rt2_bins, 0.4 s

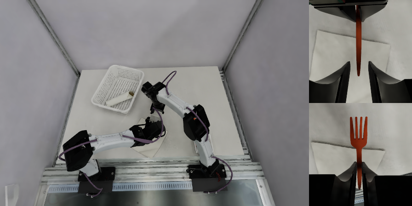R 312 -45 101, 13 -12 -98, -34 -94 7, 7. L 231 -17 97, 70 -23 -67, -33 -94 -2, 29. Camera -120 -27 983, 51 0 -86, -2 -100 -2

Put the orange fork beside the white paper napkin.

0 128 128 128 128 128 128 255 128 128 128 127 129 128 255
